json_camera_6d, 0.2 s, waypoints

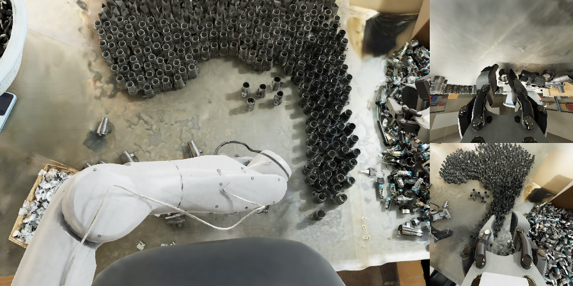R 363 -88 754, -40 -58 71, 89 -43 14, 31. L 5 68 943, -33 -1 95, -67 71 -22, 19. Camera 935, 0 -31 -95
{"right": {"position": [0.363, -0.088, 0.754], "rotation": [-0.223, -0.688, -0.690, 0.891, -0.431, 0.142], "gripper": 0.031}, "left": {"position": [0.005, 0.068, 0.943], "rotation": [0.671, 0.703, 0.237, -0.667, 0.711, -0.223], "gripper": 0.019}}

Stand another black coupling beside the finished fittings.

{"right": {"position": [0.363, -0.088, 0.754], "rotation": [-0.223, -0.689, -0.690, 0.891, -0.431, 0.142], "gripper": 0.031}, "left": {"position": [0.005, 0.069, 0.943], "rotation": [0.668, 0.706, 0.236, -0.669, 0.709, -0.224], "gripper": 0.000}}
